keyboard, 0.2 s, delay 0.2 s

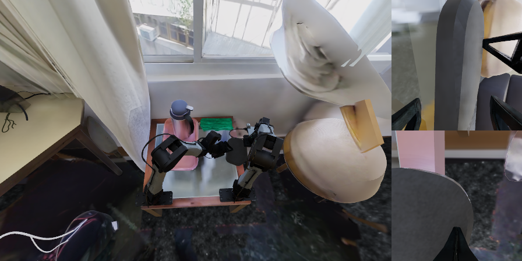R 319 951 503, -21 97 16, 98 20 7, 0. L 192 940 451, 80 59 13, 59 -81 3, 72. Camera 984, 0 84 54, 100 0 0

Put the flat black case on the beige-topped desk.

L> d7 f4 w1 l3 x15
